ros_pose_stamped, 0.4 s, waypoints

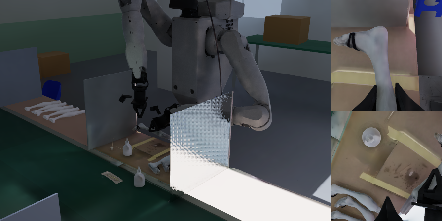R 432 -51 204, -2 -6 -100, -87 -50 5, 0. L 294 -99 70, 13 -73 -67, -99 -5 -14, 22. Camera 1650 1199 868, -71 -62 -34, -66 75 0
right_pose: {position: {x: 0.4324, y: -0.0506, z: 0.2035}, orientation: {x: 0.865, y: -0.500, z: 0.005, w: 0.030}}
right_gripper: {position: 0.0000}
left_pose: {position: {x: 0.2938, y: -0.0991, z: 0.0703}, orientation: {x: 0.639, y: -0.651, z: 0.337, w: 0.231}}
left_gripper: {position: 0.0222}

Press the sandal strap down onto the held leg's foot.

right_pose: {position: {x: 0.4315, y: -0.0545, z: 0.1997}, orientation: {x: 0.865, y: -0.501, z: 0.000, w: 0.030}}
left_pose: {position: {x: 0.2742, y: -0.1297, z: 0.0353}, orientation: {x: 0.639, y: -0.668, z: 0.291, w: 0.248}}
left_gripper: {position: 0.0000}
